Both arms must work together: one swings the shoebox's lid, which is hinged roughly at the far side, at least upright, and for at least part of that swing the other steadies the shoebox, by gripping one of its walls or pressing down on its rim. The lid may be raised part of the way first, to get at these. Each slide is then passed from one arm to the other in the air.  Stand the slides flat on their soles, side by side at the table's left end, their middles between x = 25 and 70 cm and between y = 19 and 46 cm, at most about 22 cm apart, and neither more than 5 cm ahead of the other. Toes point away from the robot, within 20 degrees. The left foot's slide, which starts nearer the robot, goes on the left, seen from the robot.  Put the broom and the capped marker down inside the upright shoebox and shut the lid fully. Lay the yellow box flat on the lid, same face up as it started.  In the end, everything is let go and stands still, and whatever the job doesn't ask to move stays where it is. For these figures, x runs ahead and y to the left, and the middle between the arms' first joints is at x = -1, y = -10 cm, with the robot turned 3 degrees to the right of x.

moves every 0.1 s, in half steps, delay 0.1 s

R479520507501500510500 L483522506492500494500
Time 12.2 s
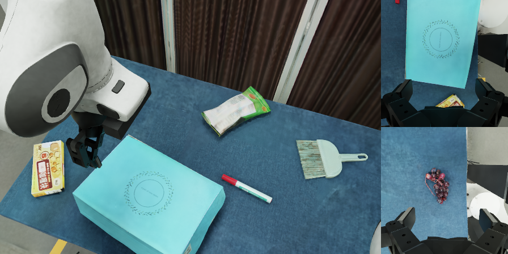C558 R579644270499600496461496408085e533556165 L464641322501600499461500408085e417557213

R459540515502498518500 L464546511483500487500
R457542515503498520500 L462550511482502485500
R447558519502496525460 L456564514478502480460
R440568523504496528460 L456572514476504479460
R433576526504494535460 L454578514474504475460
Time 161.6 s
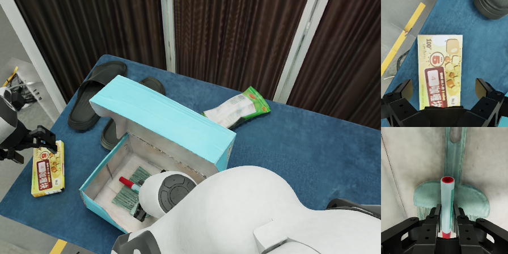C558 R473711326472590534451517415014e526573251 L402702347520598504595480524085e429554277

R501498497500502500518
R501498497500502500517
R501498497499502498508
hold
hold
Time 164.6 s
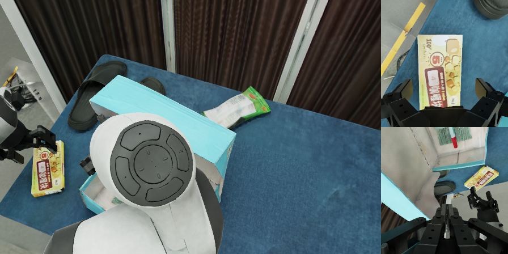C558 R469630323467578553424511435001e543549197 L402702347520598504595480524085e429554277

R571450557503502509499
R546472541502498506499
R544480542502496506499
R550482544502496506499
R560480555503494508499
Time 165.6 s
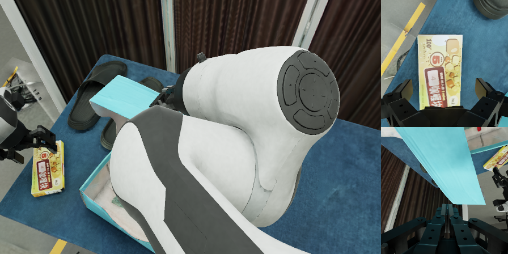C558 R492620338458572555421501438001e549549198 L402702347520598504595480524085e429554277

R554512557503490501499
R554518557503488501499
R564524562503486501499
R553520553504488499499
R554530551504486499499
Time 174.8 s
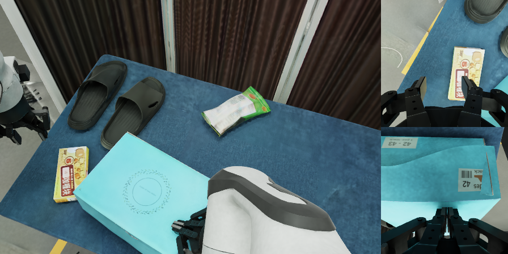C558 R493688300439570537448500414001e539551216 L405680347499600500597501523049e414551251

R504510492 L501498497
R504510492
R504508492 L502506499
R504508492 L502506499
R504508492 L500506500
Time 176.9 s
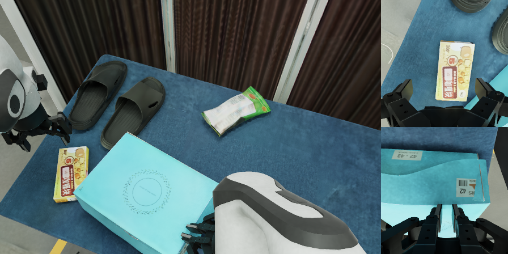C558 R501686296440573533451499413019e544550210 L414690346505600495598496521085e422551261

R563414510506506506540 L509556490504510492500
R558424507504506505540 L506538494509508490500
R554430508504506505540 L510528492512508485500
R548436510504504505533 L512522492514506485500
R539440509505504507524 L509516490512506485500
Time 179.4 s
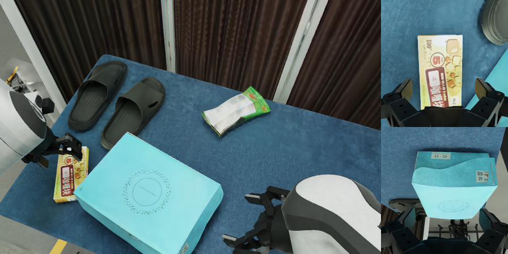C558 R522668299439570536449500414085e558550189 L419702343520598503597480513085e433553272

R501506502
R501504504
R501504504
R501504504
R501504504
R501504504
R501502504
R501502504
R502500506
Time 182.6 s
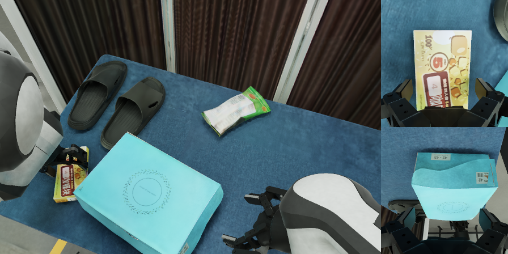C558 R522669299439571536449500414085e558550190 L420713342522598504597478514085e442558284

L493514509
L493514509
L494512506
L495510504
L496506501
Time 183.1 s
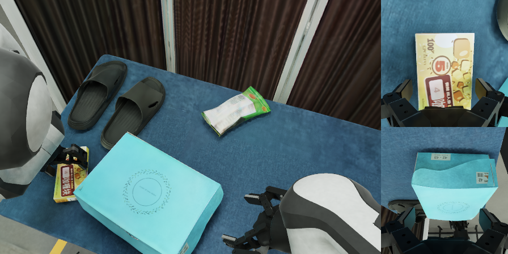C558 R522669299439571536449500414085e558550190 L419714342520598504597479513085e443559286

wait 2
L504496499
L504496499
L504496499
L504496499
L504496499
L504496499
L504496499
L504496499
L513494500
L520492502
L520492502
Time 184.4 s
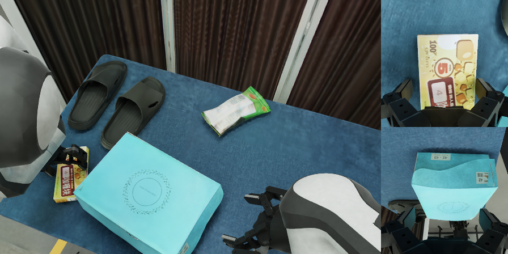C558 R522669299439571536449500414085e558550190 L419715343519598503597480513085e444560287

L522494501
L520498497
L518504496496498512500
L515510495493498524500
L511514494494498536500
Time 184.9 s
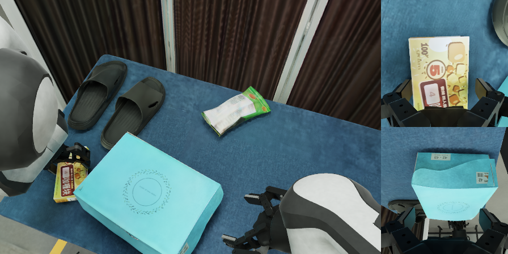C558 R522669299439571536449500414085e558550190 L422714344519598503597481512085e446560286

L504518494493498545500
L497518492494498536500
L491514493495498527500
L483510495498498518500
L479506495498498513500
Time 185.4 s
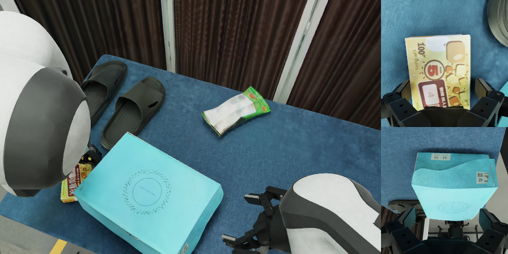C558 R522669299439571536449500414085e558550190 L425715344505600501599495513085e452561285

L480504497500500513500
L482504498500500511500
L487504498500500511500
L493504498498500507500
L497502499
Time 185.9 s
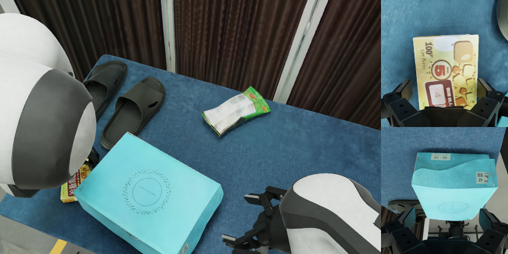C558 R522669299439571536449500414085e558550190 L423716343501600500599499513085e453562286

hold
hold
hold
hold
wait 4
L500500500500500500464
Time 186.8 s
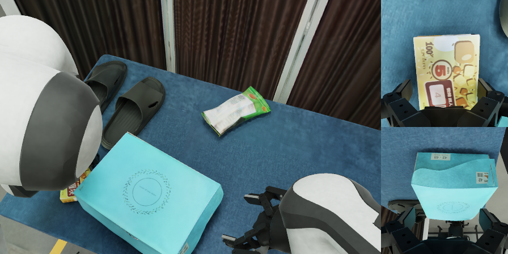C558 R522669299439571536449500414085e558550190 L422716343499600500599501513085e454562286

L500500500500500500464
L500500500500500500468
L502500499500500500476
L501500497500500500482
L504500499500500500482
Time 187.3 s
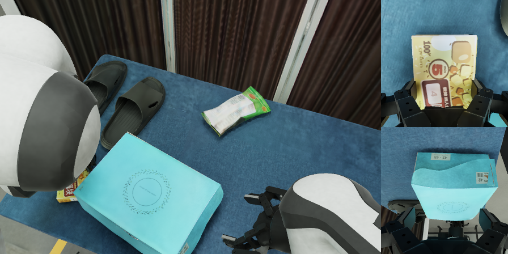C558 R522669299439571536449500414085e558550190 L422716343499600500599501513067e454562285

L504500499500500500482
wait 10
L499482503
L495462504
L493432511498506494490
L499408515496510489490
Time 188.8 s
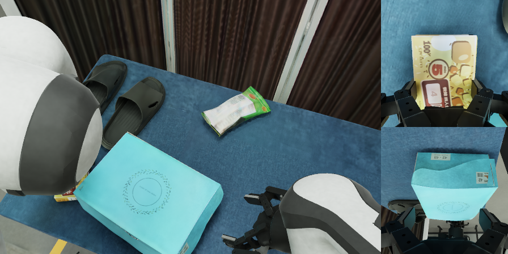C558 R522669299439571536449500414085e558550190 L420714343496600499599504512067e453561283

L505380520491518482490
L517382517489518476490
L515394514489518476490e265454399
L527384511486522473490e237478394
L531366515484528474490e256498393
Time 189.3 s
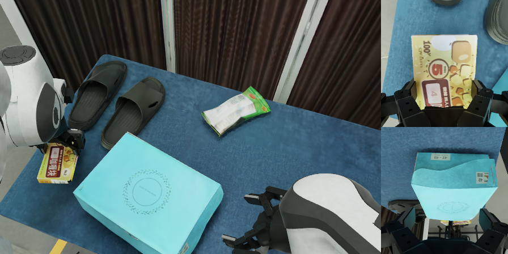C558 R522669299439571536449500414085e558550190 L419695346495600492600505496067e434552268

L546372511493528475490
L562392501501524478490
L576422480504522486490
L586454461503520490490
L587474452502518495490
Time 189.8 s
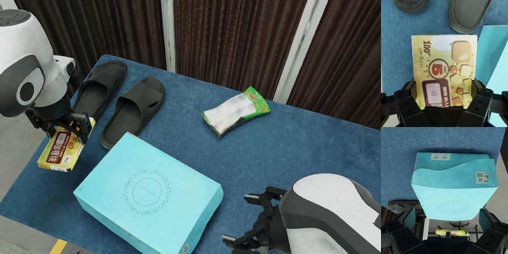C558 R522669299439571536449500414085e558550190 L431679346502600490598496479067e409552256

L583486447503518497490
L553488458503512497490
L551488463504510499490e486504467
L554488466505512496490e489502468
L566488464508514497490
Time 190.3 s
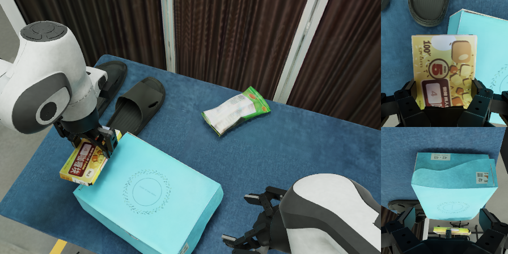C558 R522669299439571536449500414085e558550190 L446679338500600491595497468067e406553252

L552490473507510495490
L556492472509510497490
L560492470509510497490
L573490466509512497490
L558490473507510495490
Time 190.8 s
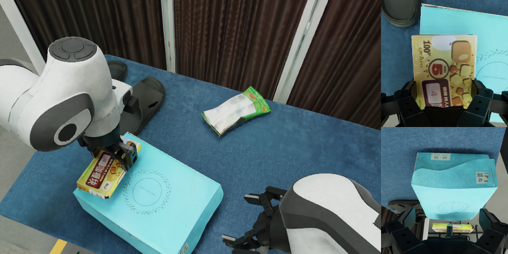C558 R522669299439571536449500414085e558550190 L457680332499600494592499461067e407552250

L559490475507510495490
L552490479507510495490
L551490482507508495490
L545488484505508496490
L538488487505506496490
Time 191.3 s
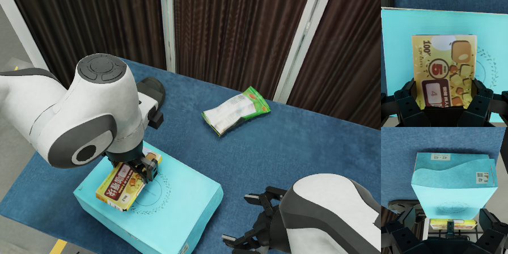C558 R522669299439571536449500414085e558550190 L469680325499600498588500453067e408552250

L525488493503504497490
L520490497
L516490498503502497490
L518490498
L518490498
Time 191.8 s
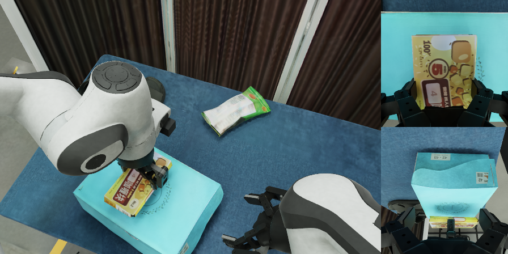C558 R522669299439571536449500414085e558550190 L473680323498600499587501450067e408552251

L518490498503502497490
L519492500
L515492501
L510492503
L505492507
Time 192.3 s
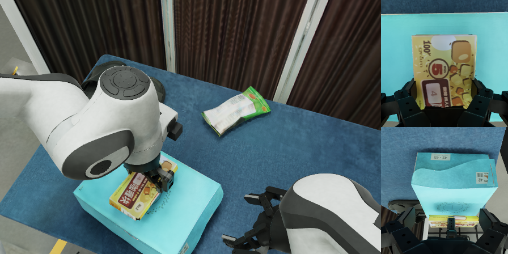C558 R522669299439571536449500414085e558550190 L476680321498600500586501448067e409552251

L503492508
L503492508
L503492508
L501492508
L500494506
L499494504
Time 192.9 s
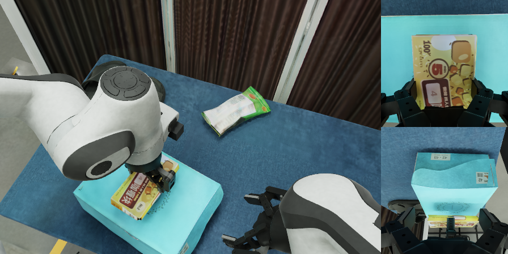C558 R522669299439571536449500414085e558550190 L477680322499600500586501449067e409552251

L499494504
L501494502
L501496502
hold
hold
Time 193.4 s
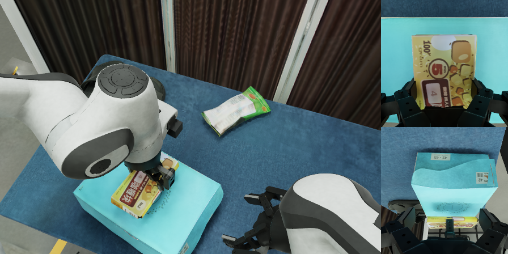C558 R522669299439571536449500414085e558550190 L477679323500600501587500450067e409552251

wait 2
L497516499
L497530499
L497534499
L497542499500504500490
L497546499
L499542498
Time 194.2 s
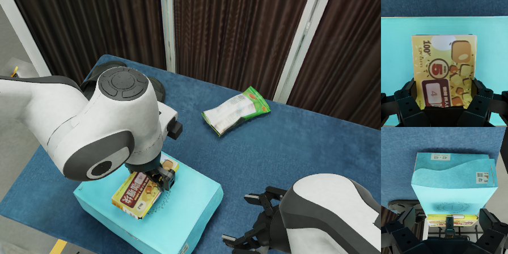C558 R522669299439571536449500414085e558550190 L477681323500600501586500449067e411551252

L499538496
L501536497
L501532497
L501532497
L501534497
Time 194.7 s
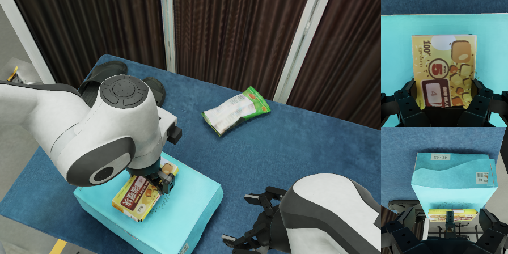C558 R522669299439571536449500414085e558550190 L476686323500600501586500449067e415551254

L501532497
L501528497
L501522497
L501518497
L501516497
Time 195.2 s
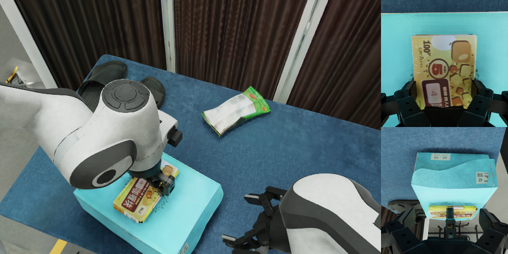C558 R522669299439571536449500414085e558550190 L476688323500600500586500449067e417550256

L501514497
L501512497
L499510498
L499506498
hold
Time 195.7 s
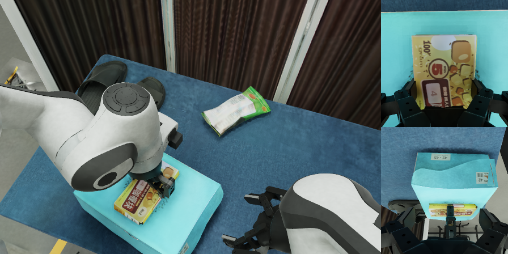C558 R522669299439571536449500414085e558550190 L477690322500600500585500448067e418550257

hold
hold
hold
L500498500500500500518
L500498500500500500518
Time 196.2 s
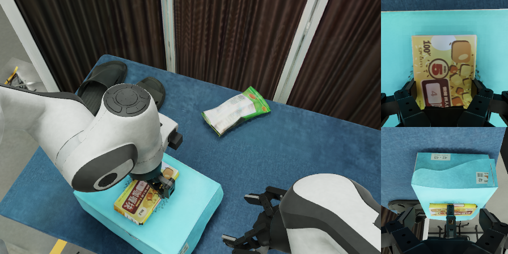C558 R522669299439571536449500414085e558550190 L476690322500600500585500448067e419550257

L500498500500500500518
L500498500500500500510
hold
hold
hold
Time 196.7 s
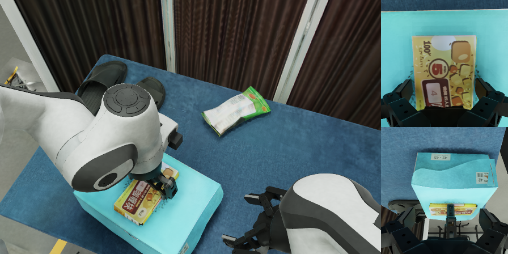C558 R522669299439571536449500414085e558550190 L477690322500600500585500448085e418550257

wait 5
L500476500
L500454500
L500434500
L496420501
L492398503
L491380503
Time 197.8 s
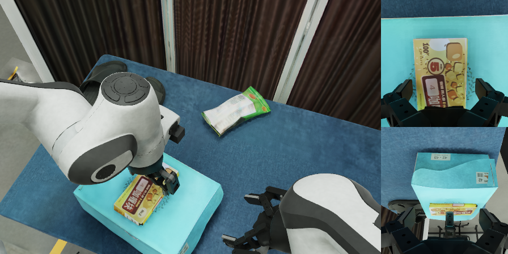C558 R522669299439571536449500414085e558550190 L478681323501600500585499447085e410552252

L489368504
L491360503
L490382501501494504500
L489404500499494504500e465516461
L490444495499494504500
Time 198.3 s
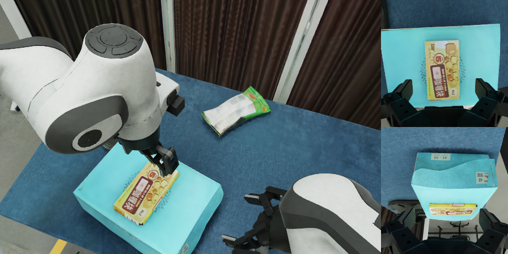C558 R522669299439571536449500414085e558550190 L478660324502600501584499446085e398556244

L490474495498494505500
L490492495498494505500
L490500495496496506500
L490500495498496507500
L490500497498496507500
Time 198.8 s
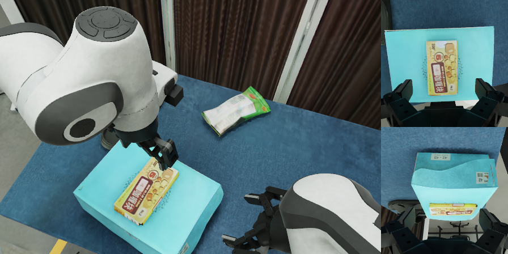C558 R522669299439571536449500414085e558550190 L478655324502600501585499447085e396557242

L491498499498496505500
L494498502
hold
hold
hold
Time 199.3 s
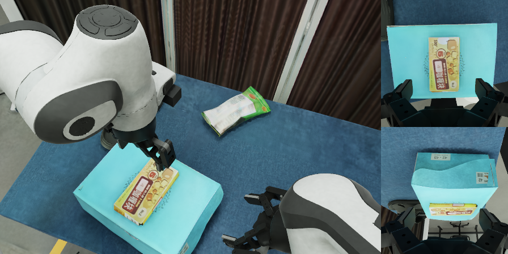C558 R522669299439571536449500414085e558550190 L477654323501600500585500448085e396557241

hold
hold
hold
hold
hold
